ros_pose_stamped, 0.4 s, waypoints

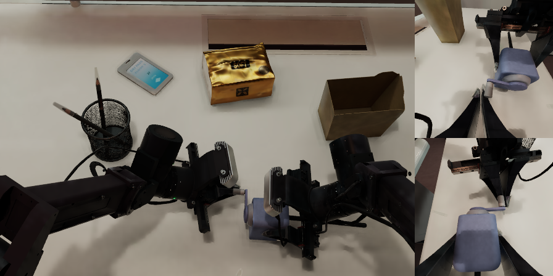R 342 -120 50, -1 71 -71, 100 -2 -3, 57. L 393 -52 41, 16 -85 -49, -98 -19 2, 5. Camera 27 4 866, 50 0 -87, 5 -100 3
right_pose: {position: {x: 0.3424, y: -0.1200, z: 0.0504}, orientation: {x: -0.664, y: -0.642, z: -0.265, w: 0.278}}
right_gripper: {position: 0.0571}
left_pose: {position: {x: 0.3929, y: -0.0521, z: 0.0407}, orientation: {x: 0.671, y: -0.545, z: 0.383, w: 0.326}}
left_gripper: {position: 0.0050}

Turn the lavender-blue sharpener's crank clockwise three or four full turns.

right_pose: {position: {x: 0.3424, y: -0.1201, z: 0.0504}, orientation: {x: -0.663, y: -0.643, z: -0.265, w: 0.278}}
right_gripper: {position: 0.0450}
left_pose: {position: {x: 0.3710, y: -0.0551, z: 0.0973}, orientation: {x: 0.661, y: -0.551, z: 0.388, w: 0.332}}
left_gripper: {position: 0.0047}
